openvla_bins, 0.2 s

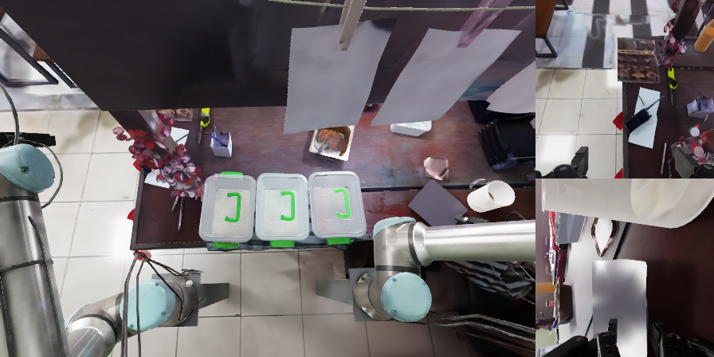R 731 163 1061, -59 -42 69, 34 64 68, 38. L -542 -86 644, 0 -12 99, 100 -3 0, 88. Camera 1094, 0 -35 -94

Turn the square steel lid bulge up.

125 125 129 130 127 128 110 128 128 128 128 128 128 255
